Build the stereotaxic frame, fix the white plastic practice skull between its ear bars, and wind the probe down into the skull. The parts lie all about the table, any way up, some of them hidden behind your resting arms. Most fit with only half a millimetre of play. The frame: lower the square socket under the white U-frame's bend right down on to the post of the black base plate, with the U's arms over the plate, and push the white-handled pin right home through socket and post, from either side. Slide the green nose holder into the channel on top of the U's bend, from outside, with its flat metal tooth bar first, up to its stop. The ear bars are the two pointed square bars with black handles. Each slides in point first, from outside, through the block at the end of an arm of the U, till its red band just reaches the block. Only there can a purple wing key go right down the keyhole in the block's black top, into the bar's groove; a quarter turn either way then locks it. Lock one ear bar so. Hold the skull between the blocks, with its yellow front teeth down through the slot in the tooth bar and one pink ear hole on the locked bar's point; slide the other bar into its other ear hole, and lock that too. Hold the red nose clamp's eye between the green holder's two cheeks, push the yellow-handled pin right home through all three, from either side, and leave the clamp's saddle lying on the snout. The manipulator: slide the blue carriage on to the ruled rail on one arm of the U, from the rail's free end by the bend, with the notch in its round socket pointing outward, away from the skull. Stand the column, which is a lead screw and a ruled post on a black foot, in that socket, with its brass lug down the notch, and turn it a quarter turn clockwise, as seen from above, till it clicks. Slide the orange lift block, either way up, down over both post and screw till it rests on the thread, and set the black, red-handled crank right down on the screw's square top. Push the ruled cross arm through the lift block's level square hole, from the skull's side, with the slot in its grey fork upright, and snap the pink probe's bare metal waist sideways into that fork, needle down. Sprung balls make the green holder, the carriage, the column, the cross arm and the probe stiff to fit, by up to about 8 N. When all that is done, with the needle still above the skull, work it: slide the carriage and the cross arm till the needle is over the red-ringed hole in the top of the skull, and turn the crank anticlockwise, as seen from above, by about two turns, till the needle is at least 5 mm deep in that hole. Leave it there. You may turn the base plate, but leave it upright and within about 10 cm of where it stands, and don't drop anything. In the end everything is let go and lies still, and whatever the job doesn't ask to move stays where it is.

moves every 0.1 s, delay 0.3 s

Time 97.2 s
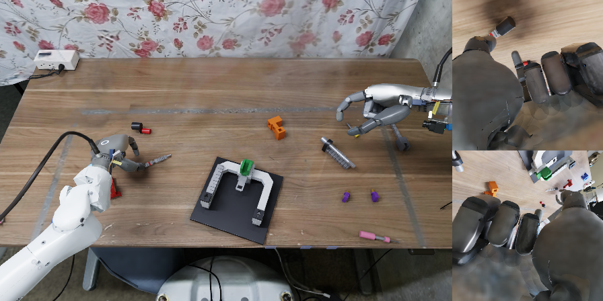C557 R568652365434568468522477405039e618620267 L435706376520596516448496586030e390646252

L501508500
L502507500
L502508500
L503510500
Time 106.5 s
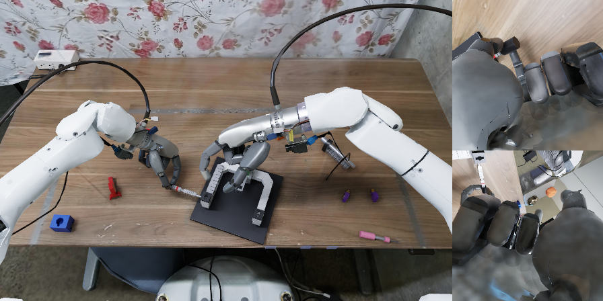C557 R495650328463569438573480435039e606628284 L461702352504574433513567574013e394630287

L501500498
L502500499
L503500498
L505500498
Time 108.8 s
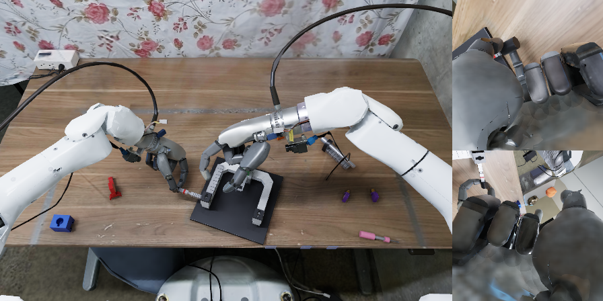C557 R495650328463569438573480435039e606628284 L466702350504574433513567573013e394628288

L507500498
L507500497
L508500497
L508500497
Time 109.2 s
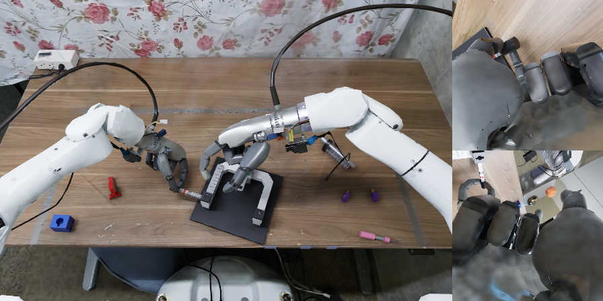C557 R495650328463569438573480435039e606628284 L466702350503574432512567573013e394628288

L507501498e500497502
L507501498e500497502
L503501498
hold
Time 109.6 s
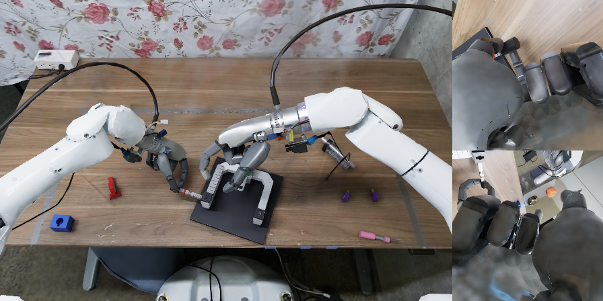C557 R495650328463569438573480435039e606628284 L467702350504574433512567574013e394628289

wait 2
L503500498
L506500497
L508500496500499500490
L508500497
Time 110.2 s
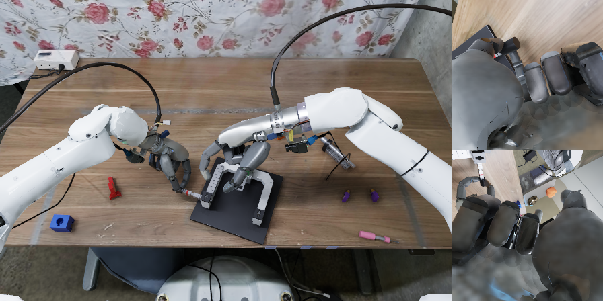C557 R495650328463569438573480435039e606628284 L468702349504574433513567574013e394627289

L508500497
L509500497
L510500496
L512500496
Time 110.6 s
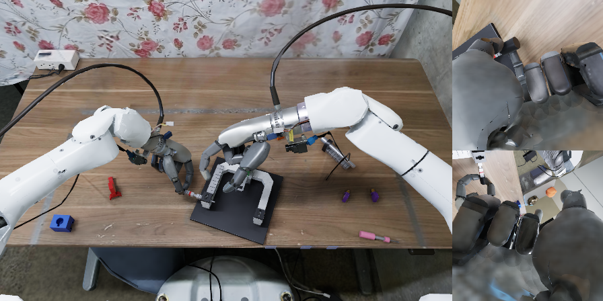C557 R495650328463569438573480435039e606628284 L470702348504574432512567573013e395628289

L513500496
L514500495
L512500496
L512500496
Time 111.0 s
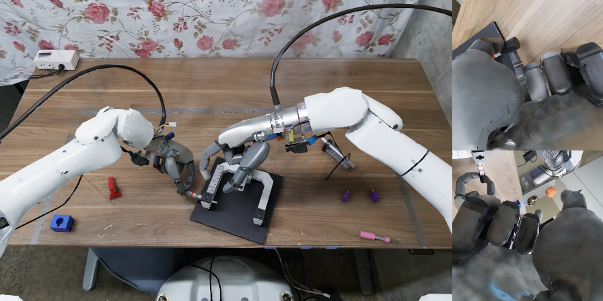C557 R495650328463569438573480435039e606628284 L471702347504574432511567574013e395628289

L511500496
L509500497
L505501498
L503500500
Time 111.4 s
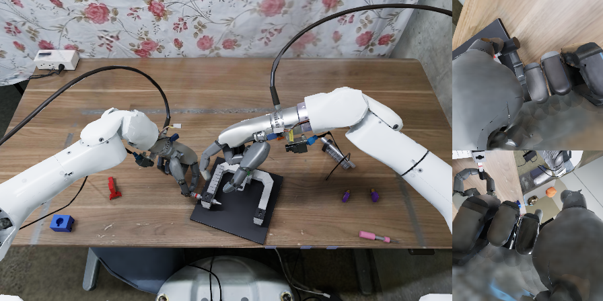C557 R495650328463569438573480435039e606628284 L475702346504574433512567574013e396629290

L503500499
L503500499
L503500499
L503500499
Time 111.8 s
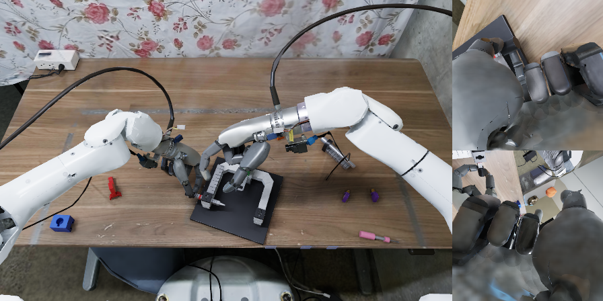C557 R495650328463569438573480435039e606628284 L476702346504574432512567574013e396629290

L503500500
L503500500
L502500500
hold
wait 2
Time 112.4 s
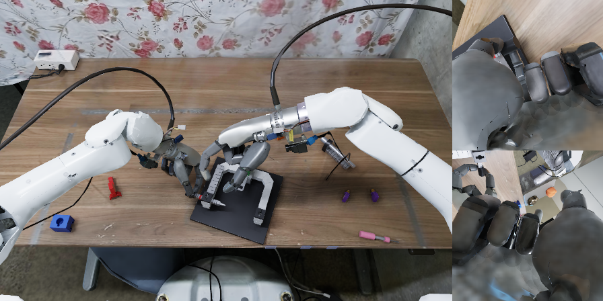C557 R495650328463569438573480435039e606628284 L477702346504574432512567574013e397629290

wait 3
L501500500
L501500499501499501490
L501499499
L501499499500500501490
hold
L498500500
L497500500
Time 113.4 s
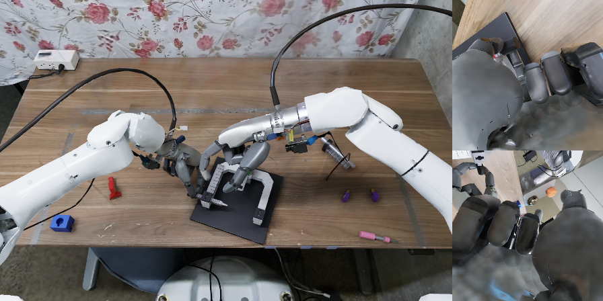C557 R495650328463569438573480435039e606628284 L478702345504574433512566574013e397629290

L497500500
L497500500
L497500500
hold
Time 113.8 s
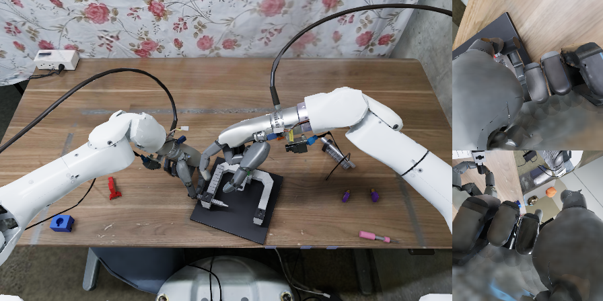C557 R495650328463569438573480435039e606628284 L478702345504574433511566574013e397630290

hold
hold
hold
L500500500500500500518
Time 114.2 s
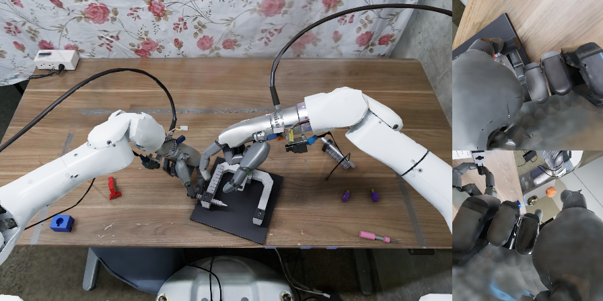C557 R495650328463569438573480435039e606628284 L477702345504574433511566574013e397629290

L500500500500500500518
L500500500500500500513
hold
hold
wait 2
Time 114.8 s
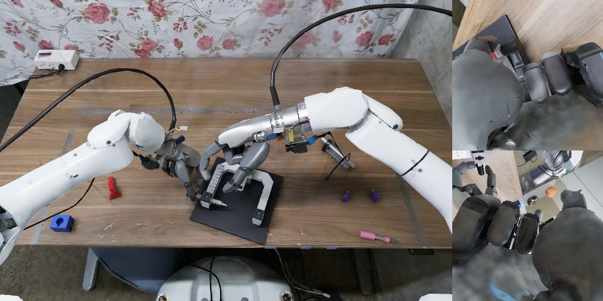C557 R495650328463569438573480435039e606628284 L477702345503574433511567574026e397629290

L501493503
L501487507
L500471515
L500459522
L500471518
L500489508
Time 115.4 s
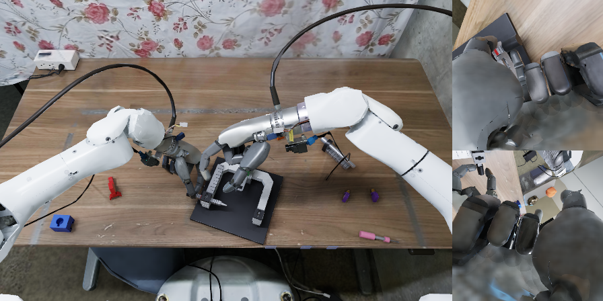C557 R495650328463569438573480435039e606628284 L477697347503573432511567573026e397628292

hold
hold
hold
hold
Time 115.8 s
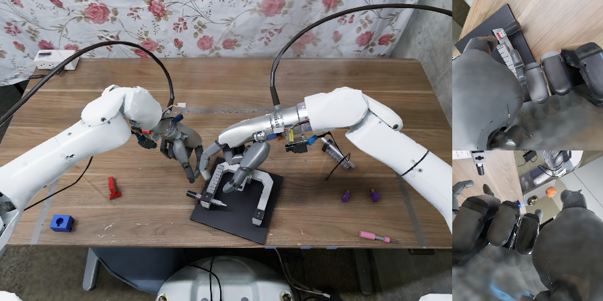C557 R495650328463569438573480435039e606627284 L477689351504574433511566574026e396624293

R508505501504499497484 L487494502501498497500
R515510501508499495484 L474486504503496493500
R518511502510499494494 L466481508505495493500
R511507501506499496500 L479486506504497496500
R511507500506499496500 L480486505504498495500
R516511501509499495500 L475483504504497493500
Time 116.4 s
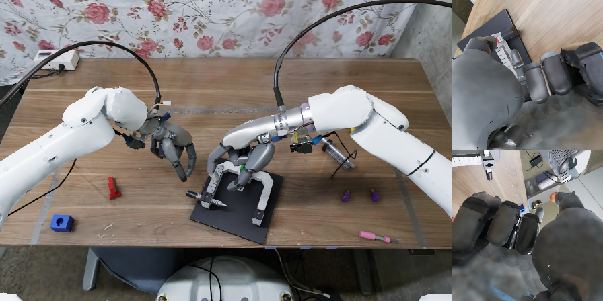C557 R500653328468577444573482434024e608625283 L469685352512575435512563576026e391623288

R519512501510499494500 L466481508505495493500
R511507500506499496500 L479487505504497495500
R510507500506499497500 L478488505503497495500
R515510501509499495500 L474484504504497493500
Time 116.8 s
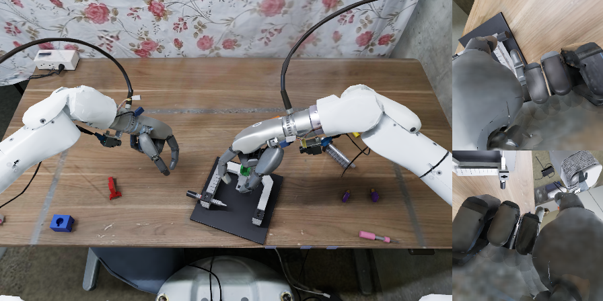C557 R506658329474585453573485433024e612623280 L459679353521577440515558580026e384619281

R519512501510499494500 L465481508505495494500
R511507499506499496500 L477488506503497496500
R511508499506499496500 L477488506503497496500
R514510501509499495500 L473484505504496493500
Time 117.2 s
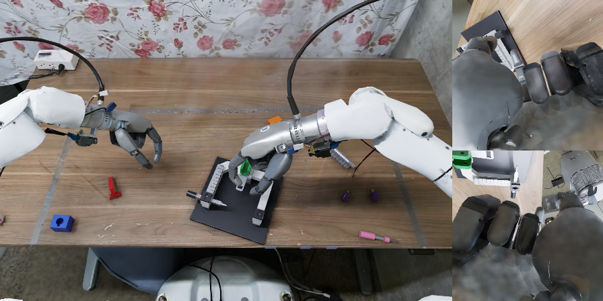C557 R511661330481591463573488432024e615619277 L450673355531578445516553583026e378614273

R518512501510499494500 L464482508505495493500
R511507499506499496500 L476489505503497496500
R511507499506499496500e503501490 L477489505503496496500
R515510501509498495500e504500487 L474484505504496494500e497500488
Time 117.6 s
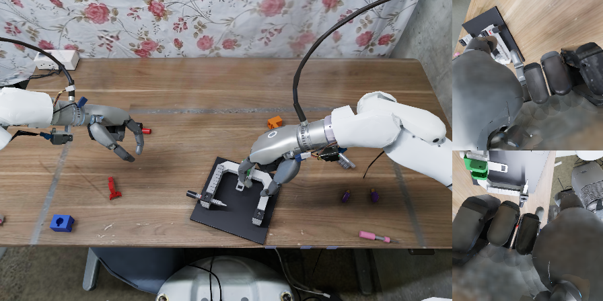C557 R517665331488596474573491432024e618616273 L440667356540577450517547587026e375610268

R518512500510499494500 L465482507504495494500e498501489
R511507500506499496500 L477486506503497495500
R510507499506499496500e502501489 L476486506503497495500
R514510501509499495500e503501485 L473484505504496493500
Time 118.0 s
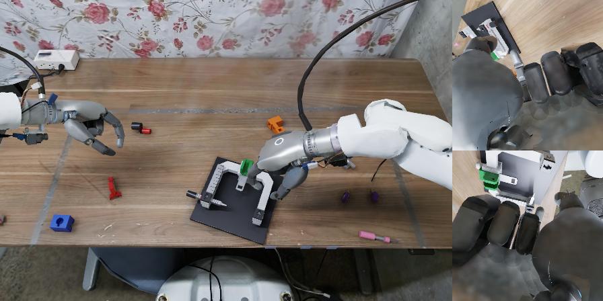C557 R523669331495599485573494432024e620615268 L430662358548575456516542589026e374608264

R517511500510499495500 L465483506504495494500
R512507499506499496500 L476489504503497496500e501507496
R516510499508499494500e503498484 L489496503e502511498
R523516501513498492500e504494476 L499498502
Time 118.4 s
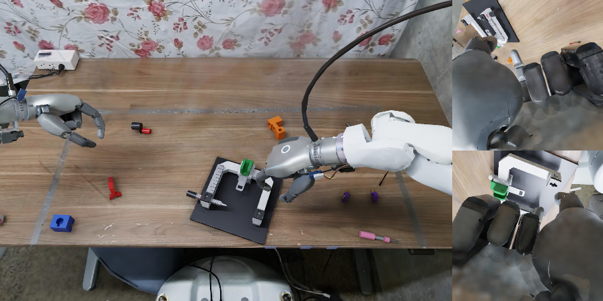C557 R529673332501600497574497432024e622612262 L420655359557573462515537592026e373608262

R527518500515498491500 L500497502
R527518500515498490500
R527517500515498491500e494536460 Le502510498
R526517499515499492500e490545455 Le503513498
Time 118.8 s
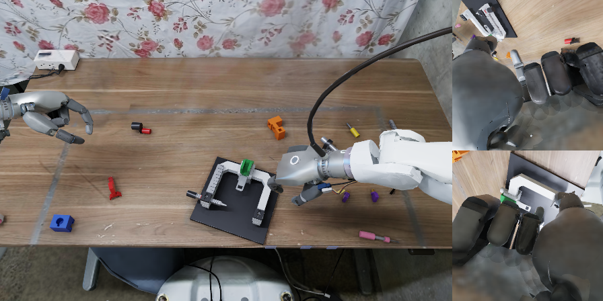C557 R538679333512598514575500434024e623612253 L417654360558572463515535592026e374610261

R526517499515499492500 L500498501
R526517499515498491500 L499498501
R527519499514499491500
R526519498514499492500 Le503513498
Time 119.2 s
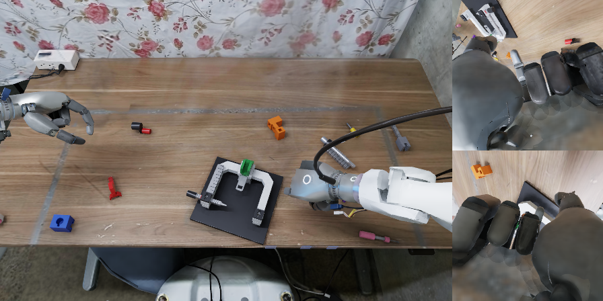C557 R549686335525589537577505437024e621621238 L417654360558572463515535592026e374613261

R526520497514498492500 L500502499e504516498
R526520497514499491500
R524519497512499492500 L499498501
R518519495510499495500
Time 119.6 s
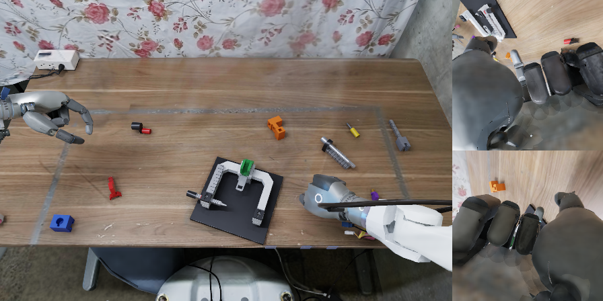C557 R561693336535574558580508441024e617626222 L418655360558572463515535592026e375614261

R516517496508500496500
R509512495503500498500 Le503512499
R507509497503500498500 Le504512499
R509507500505500497500
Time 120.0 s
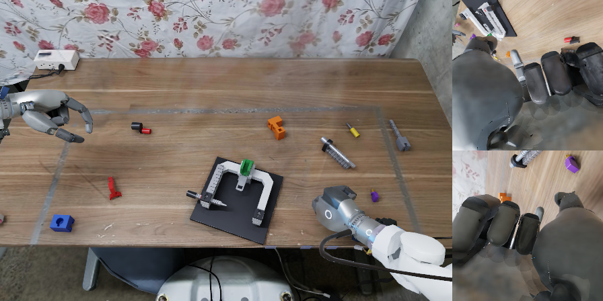C557 R570699337541558570582510444024e614626212 L417654360558573464515535593026e375616261

R509510497504500498500
R508509497503500498500
R507508498502500498500
R506507498502500498500
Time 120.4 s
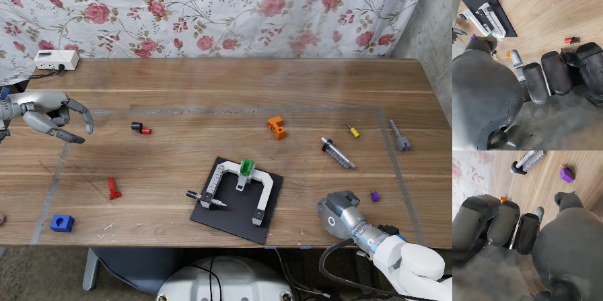C557 R573701337542552574583510445024e613626209 L417654360558572463515535593026e376618261

R507506498503500498500
R506506498503500499500
R504505498
R502504498
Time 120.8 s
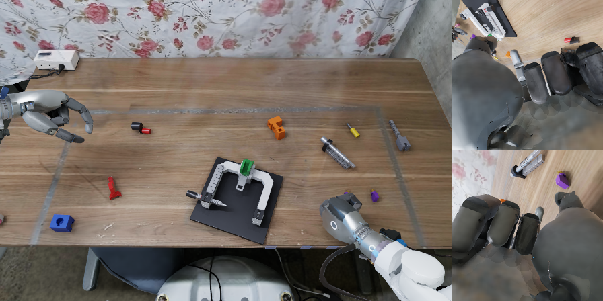C557 R575703337543547577584510447024e612627208 L417654360558573463515535593026e376618261

R501502498
R501501498
hold
hold
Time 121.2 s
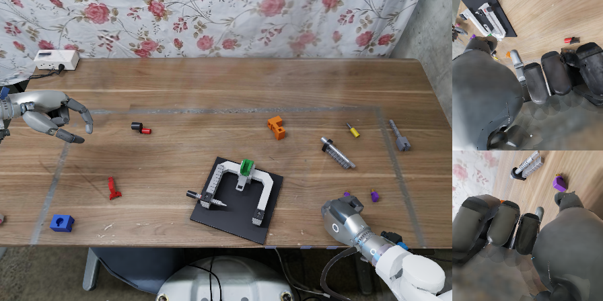C557 R576704337543547577584511447024e612627208 L417654360558573463515535593026e376619261

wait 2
R505506508
R509513516501498500500
R510515520501497499500
R510514517501498499500
R506510513
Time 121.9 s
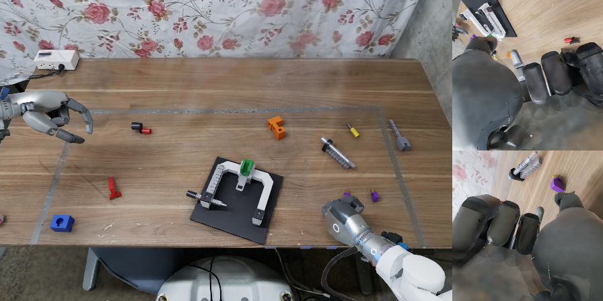C557 R578706340542546578584511448024e611628209 L417654360558573463515535593027e376619261

R505509510
R504508509501498500500
R504506509
R504506507
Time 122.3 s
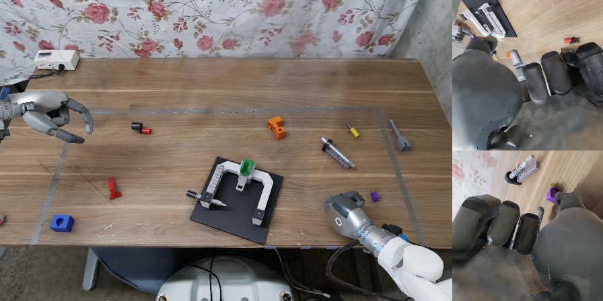C557 R581711345541545579585511449024e612632215 L417654360558573463515535593027e376619261

R502505506
R501506505
R501504503
R500502502
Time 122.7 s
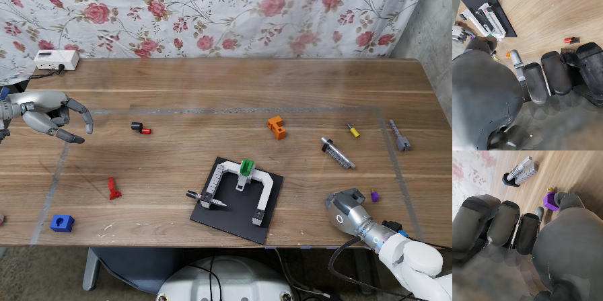C557 R582713348540544580586512450024e611634217 L417654360558573463515535593027e376619261

R500502503
R500502503
R500502503
hold
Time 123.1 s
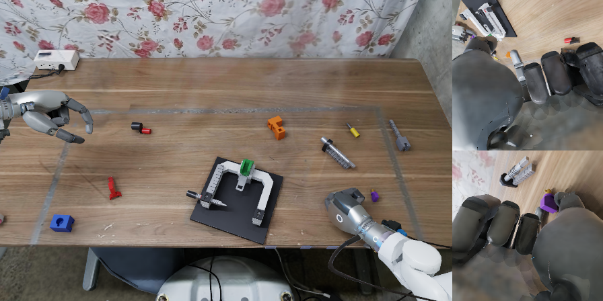C557 R583715349540545580586511450024e611634218 L417654360558573463515535593027e376619261

hold
R500500500500500500476
R500500500500500500476
R500500500500500500495
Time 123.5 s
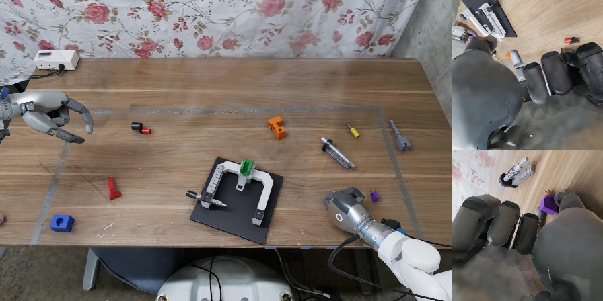C557 R583715349540544580586511450024e611635219 L417654360558573463515535593027e376619261

R500500500500500500495
R500500500500500500495
hold
hold
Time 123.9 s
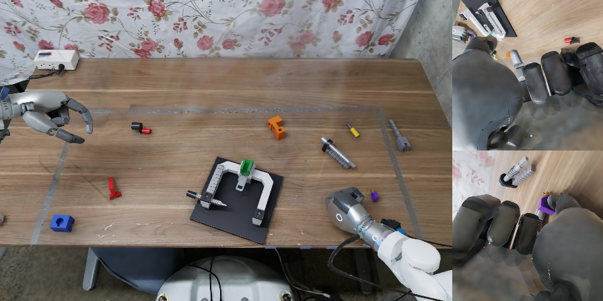C557 R583715349540544580586512450007e611634219 L417654360558573463515535593027e376619261

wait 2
R500497500
R500494500
R500484500
R500477500
R500467501
R500460500
R501472501
R501489501
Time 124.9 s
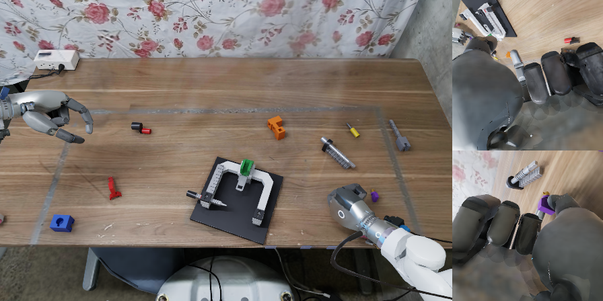C557 R583707349540545580586512450007e613631218 L417654360558573463515535593027e376619261

hold
hold
hold
R485498498494499502495
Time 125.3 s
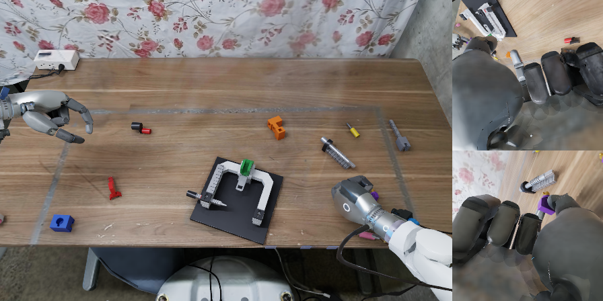C557 R583700349540544580586512450007e615627217 L417654360558573463515535593027e376619261

R470495498490498505495
R465489502491497505495
R466489502490498505495
R465490501489498505495
R465490501490498505495
R466491500490498505495
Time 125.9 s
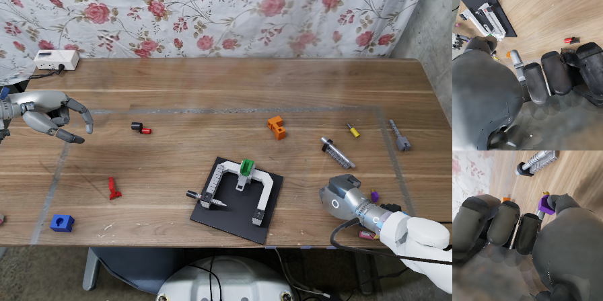C557 R571699347535560572586510450007e617626223 L417654360558573463515535593027e376619261

R464492500490498505495
R466492501491498504495
R465493500490498505495
R464493500489498505495
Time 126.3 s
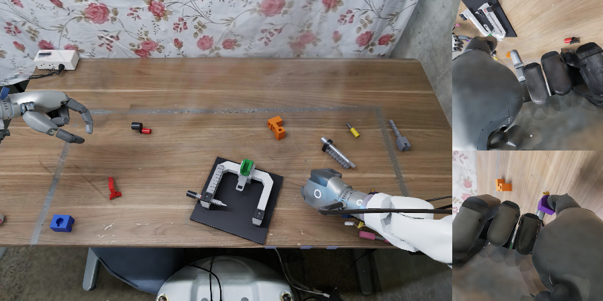C557 R557696346529574561586509449007e618627235 L417654360558573463515535593027e376619261

R467493501490498505495
R467494501490498505495
R465494500489498505495
R466494500489498505495
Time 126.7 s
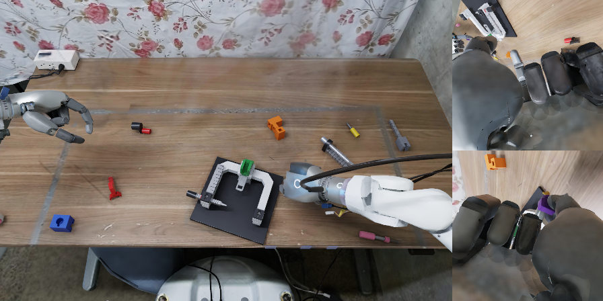C557 R543693345521584549586507450007e617630248 L417654360558573463515535593027e376619261

R466494501489498506495
R465495501489498506495
R467495501490498505495
R466495500489498505495
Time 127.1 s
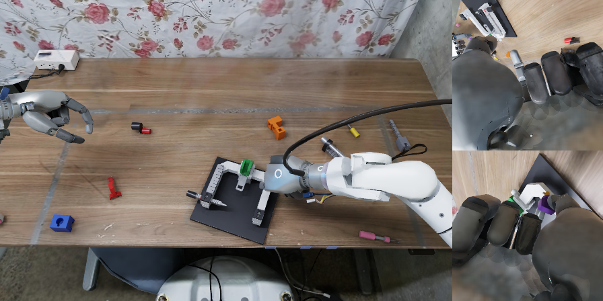C557 R529691344513593534587506451007e612634261 L417654360558573463515535593027e376619261

R465494499488499505495
R466495499489499505495
R466495500490499506495
R465495500489499506495
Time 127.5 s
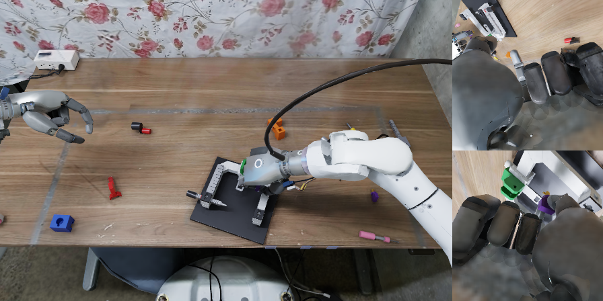C557 R515689343505598518587504452007e605638272 L417654360558573463515535593027e376619261

R467495500489499505495
R468496500489499505495
R471496500490499505495
R475497500491499504495
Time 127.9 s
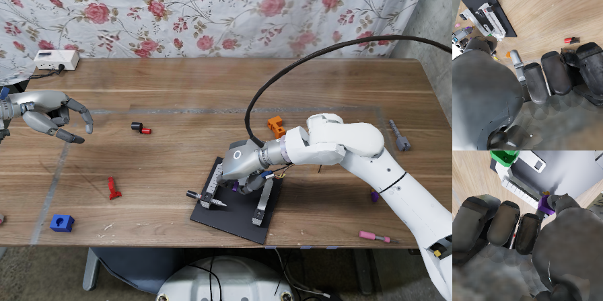C557 R501686342497600503588504453007e596641281 L417654360558573463515535593027e376619261

R480497500493499503495
R488499501496500501495
R490502501497500501495
R489503500497499502495
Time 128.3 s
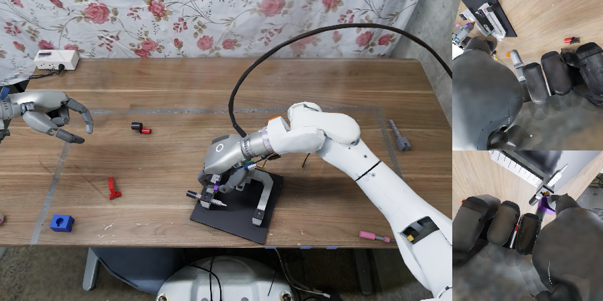C557 R490685341491599490589503454007e589642288 L417654360558573463515535593027e376619261

R489502499497499502495
R493501500
R497503500
R499506500
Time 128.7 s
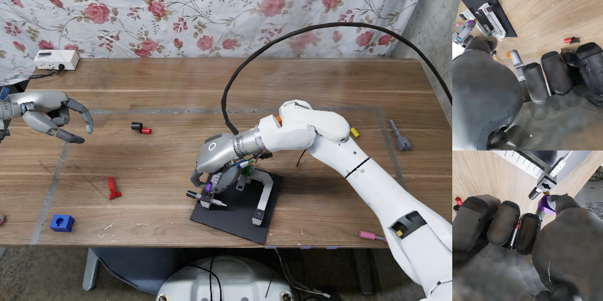C557 R487686341489598486589503454007e585642290 L417654360558573463515535593027e376619261

R499508500
R498508499
R499506499
R499503499
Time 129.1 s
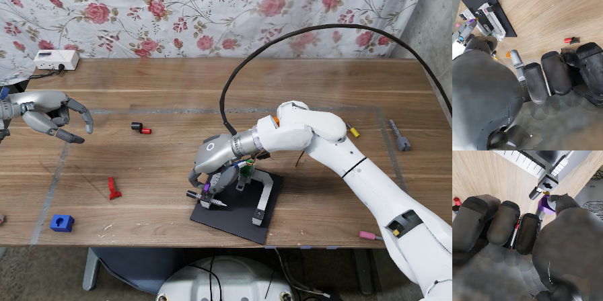C557 R486688342489598486589503454007e584643290 L417654360558573463515535593027e376619261

hold
hold
hold
hold
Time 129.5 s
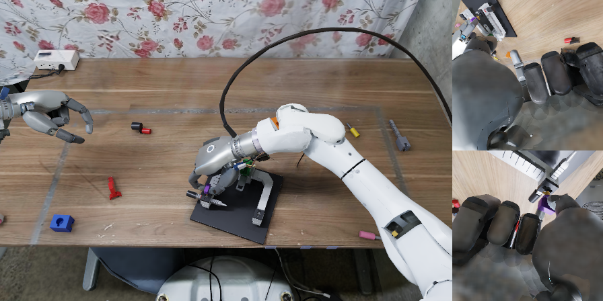C557 R486689341489598485589503454007e584643290 L417654360558573463515535593027e376619261

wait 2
R499503499
R499505499501501499495
R498506499501502498495
R498505500501502499495
R499504500
hold
R500501501
